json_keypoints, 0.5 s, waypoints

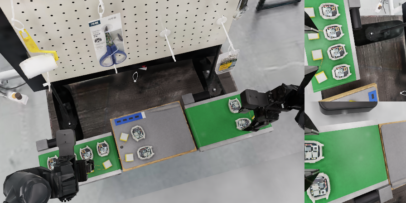R 476 -348 157, 8 42 -91, 99 -17 1, 57. L 459 219 171, 42 -6 -91, -14 -99 0, 56. Camera 161 56 1198, 40 -10 -91, -25 -97 0
{"right": {"points": [466.9, -398.2, 266.1, 438.3, -341.6, 157.2, 513.8, -354.5, 157.7]}, "left": {"points": [409.0, 226.3, 280.0, 453.9, 181.8, 171.1, 464.5, 256.9, 171.2]}}

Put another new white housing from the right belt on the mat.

{"right": {"points": [466.4, -398.8, 245.2, 438.7, -342.7, 136.4, 511.3, -354.9, 136.5]}, "left": {"points": [409.0, 226.3, 280.1, 454.0, 181.7, 171.3, 464.6, 256.9, 171.4]}}
